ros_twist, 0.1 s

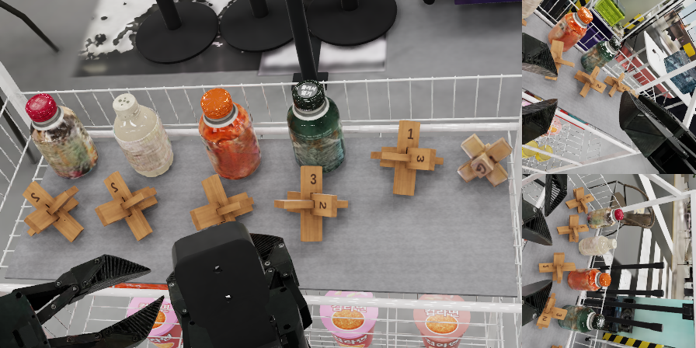R 439 -22 206, 80 41 -44, 44 -90 -4, 41. L 428 70 146, 66 -59 -46, -75 -52 -40, 27. Camera 151 -202 733, 56 24 -79, 14 -97 -19

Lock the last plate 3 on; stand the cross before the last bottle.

right_twist: {linear: {x: 0.000, y: 0.000, z: 0.000}, angular: {x: 0.00, y: 0.00, z: 0.00}}
right_gripper: {position: 0.042}
left_twist: {linear: {x: -0.058, y: 0.040, z: 0.015}, angular: {x: -0.09, y: 0.06, z: 0.15}}
left_gripper: {position: 0.028}
